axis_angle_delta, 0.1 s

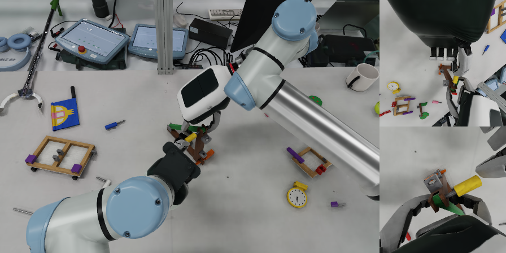R 553 -88 171, -13 -4 -99, -14 99 -2, 31, tips 24 107 204, 30 151 206, 11 102 144, -14 105 142, -31 108 141. L 506 -45 201, 84 -52 -14, -10 11 -99, 0, tips -26 110 203, -30 125 205, -15 98 148, 10 103 143, 26 109 141. Camera 189 -13 804, 52 -6 -85, -5 -100 4

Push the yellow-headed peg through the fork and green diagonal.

right position: 0.0 0.0 0.0; rotation: -0.31 -0.65 -0.70 0.1; gripper: 3.8; thumb: 0.0 0.0 0.0; index: 0.0 -0.1 0.0
left position: 0.0 0.0 0.0; gripper: 0.0; thumb: 0.0 0.0 0.0; index: 0.0 0.0 0.0; ring: 0.0 0.0 0.0; little: 0.0 0.0 0.0
